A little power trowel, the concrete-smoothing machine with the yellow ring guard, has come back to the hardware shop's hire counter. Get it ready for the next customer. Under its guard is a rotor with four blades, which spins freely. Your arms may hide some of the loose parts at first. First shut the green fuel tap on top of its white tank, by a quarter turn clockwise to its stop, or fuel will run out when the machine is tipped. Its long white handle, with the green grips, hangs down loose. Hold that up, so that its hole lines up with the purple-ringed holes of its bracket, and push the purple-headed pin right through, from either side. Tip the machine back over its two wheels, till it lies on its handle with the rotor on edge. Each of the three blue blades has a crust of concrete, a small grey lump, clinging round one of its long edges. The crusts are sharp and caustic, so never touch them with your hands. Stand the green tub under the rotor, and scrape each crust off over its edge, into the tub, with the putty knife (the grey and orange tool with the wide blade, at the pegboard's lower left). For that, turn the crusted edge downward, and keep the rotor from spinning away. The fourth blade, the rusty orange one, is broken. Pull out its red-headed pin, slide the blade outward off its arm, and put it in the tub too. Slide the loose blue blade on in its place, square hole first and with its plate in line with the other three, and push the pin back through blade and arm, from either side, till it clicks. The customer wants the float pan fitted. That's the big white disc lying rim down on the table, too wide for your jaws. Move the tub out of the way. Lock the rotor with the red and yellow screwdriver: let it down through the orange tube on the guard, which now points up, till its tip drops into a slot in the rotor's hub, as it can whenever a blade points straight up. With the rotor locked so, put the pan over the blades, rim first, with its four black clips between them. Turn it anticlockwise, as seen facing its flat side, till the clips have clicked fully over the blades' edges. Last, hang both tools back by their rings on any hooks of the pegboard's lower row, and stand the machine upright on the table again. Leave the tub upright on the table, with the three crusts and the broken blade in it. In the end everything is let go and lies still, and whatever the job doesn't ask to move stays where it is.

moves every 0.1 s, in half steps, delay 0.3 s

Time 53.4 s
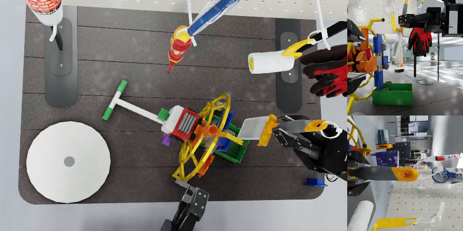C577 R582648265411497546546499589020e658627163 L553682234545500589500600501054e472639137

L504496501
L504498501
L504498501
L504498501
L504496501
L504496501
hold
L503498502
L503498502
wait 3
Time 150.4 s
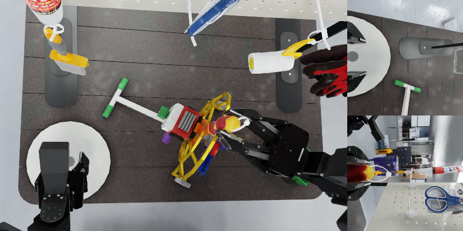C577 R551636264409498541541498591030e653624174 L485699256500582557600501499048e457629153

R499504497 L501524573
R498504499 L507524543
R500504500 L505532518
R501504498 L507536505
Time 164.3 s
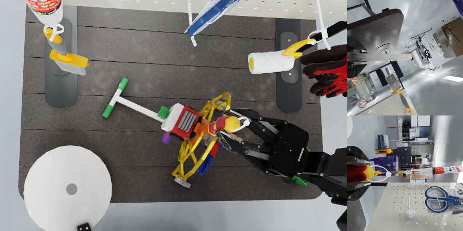C577 R551636264409498541541498591030e653624174 L495693215476502597553417515013e478639120

R501504498 L513444487477536583490e380424488
R500504500 L503442485482538587490e370406498
R500504500 L499450487493546573490e384406517
R501504498 L503462492502550543490
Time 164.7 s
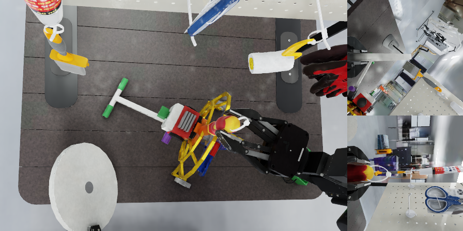C577 R551636264409498541541498591030e653624174 L500686214494511599584447510013e461631124

R501504498 L515480486505556528490
R500504500 L515486486506560523490
R500504500 L517490485505556521490
R501504498 L523492484506554519490
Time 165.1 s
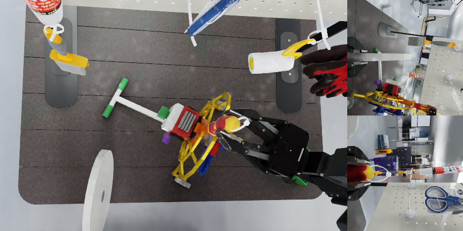C577 R551636264409498541541498591030e653624174 L501679211522515597597483481013e443616126

R501504498 L544492479504544515490
R500504500 L556492478501534513490
R500504500 L589488469497528508490
R501504498 L605488468495522507490
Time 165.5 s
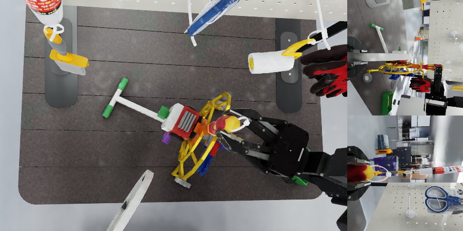C577 R551636264409498541541498591030e653624174 L507677207559518579580499440013e435606133

R501504498 L614484479494514505490
R500504500 L614482493491506506490
R500504500 L611476523487498508490
R501504498 L605472545485492511490
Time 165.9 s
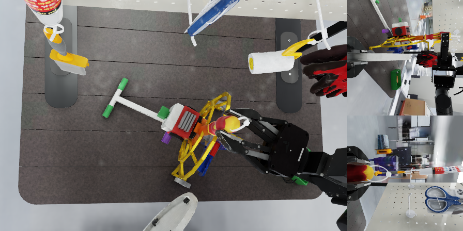C577 R551636264409498541541498591030e653624174 L523677201569525568570501428013e435605135

R501504498 L597464574483484515490
R500504500 L592460592481478516490e577592540
R500504500 L582456593484480516490e593594552
R501504498 L568460588484482513490
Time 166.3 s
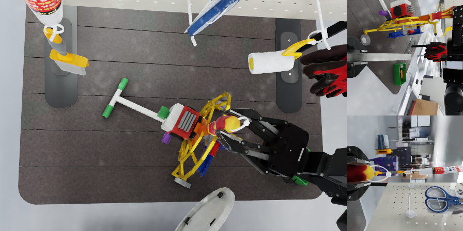C577 R551636264409498541541498591030e653624174 L544676205563542566573500431013e440614138

R501504498 L549468587485484511490
R500504500 L535472590485486511490
R500504500 L528480587484486513490
R501504498 L525478587482486512490
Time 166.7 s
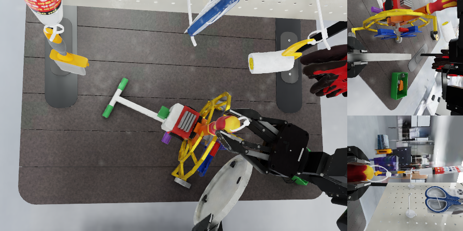C577 R551636264409498541541498591030e653624174 L559672221546560565582499442013e458630149

R501504498 L522482574483488510490
R500504500 L517482567487490508490
R500504500 L511488537495494504490
R501504498 L505490518
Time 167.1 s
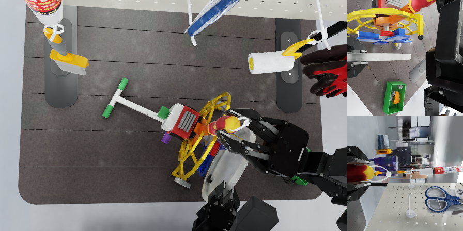C577 R551636264409498541541498591030e653624174 L564669238532574559587500452013e478637165

R501504498 L502496504
R500504500 L504496501
R500504500 L503496499
R501504498 L503498499
